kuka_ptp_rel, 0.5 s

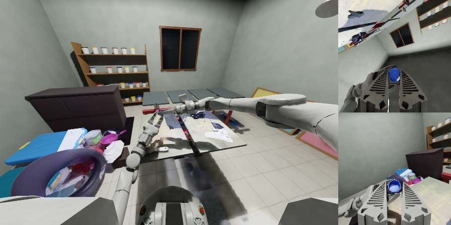R joints 12 -36 -104 -63 90 -3 56, 477 88 246, 7 97 -24, 95 -14 -29, 55. L joints 78 -5 -5 -87 -154 43 12, 474 97 233, 85 -37 38, 18 87 46, 38. Base. Camera -119 26 590, 86 0 -50, 0 -100 0

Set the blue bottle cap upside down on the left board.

R: PTP_REL {A1 4.05, A2 -4.64, A3 0.12, A4 -0.20, A5 0.10, A6 -3.51, A7 5.35}
R: GRIP(48.3)
L: PTP_REL {A1 -0.02, A2 0.00, A3 0.00, A4 0.06, A5 0.00, A6 0.03, A7 -0.02}
L: GRIP(31.4)
